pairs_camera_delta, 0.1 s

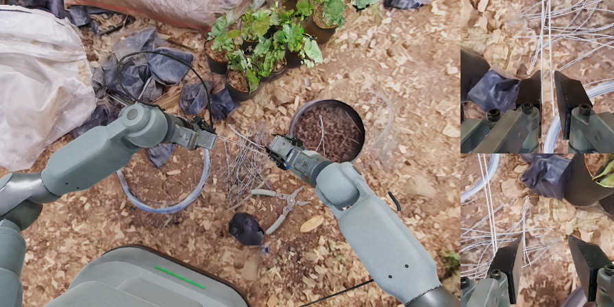R 118 -35 947, -39 -35 85, 53 -84 -10, 39. L -48 -53 971, 48 3 88, -33 93 15, 11. Camera 1190, 0 -12 -99

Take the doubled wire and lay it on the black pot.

R: position x=-22 y=+6 z=-1 rotation rx=+1.3 ry=+0.1 rz=-5.5 grip=+1 | L: position x=+5 y=+0 z=+0 rotation rx=-0.1 ry=-0.1 rz=+0.1 grip=-11
